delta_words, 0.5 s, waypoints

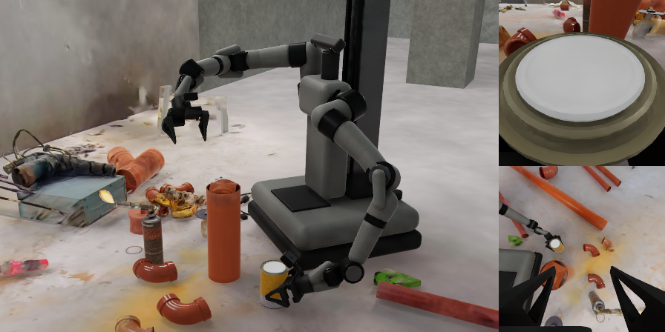R -177 480 1554, 26 70 -66, -92 -3 -39, 90. L 78 932 1443, -82 43 38, 42 0 91, 89. Camera 974, 0 34 94, 100 0 0

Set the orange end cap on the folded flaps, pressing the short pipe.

R right 0 L right 24 up 22 near 11 tipaway 0 open 1
